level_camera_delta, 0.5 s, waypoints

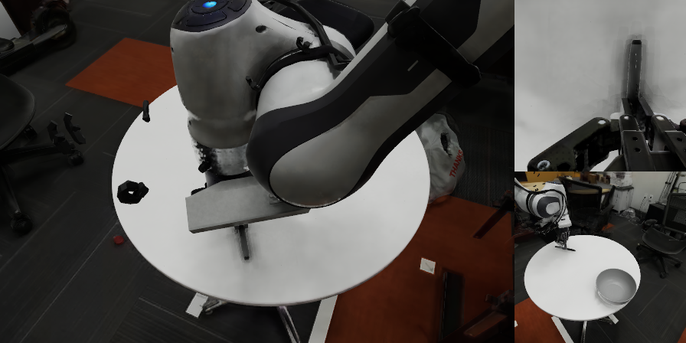R -43 474 285, 0 100 0, -98 0 -17, 11. Camera 492, -3 78 63, 100 3 0

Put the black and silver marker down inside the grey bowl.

R510442526500500500489
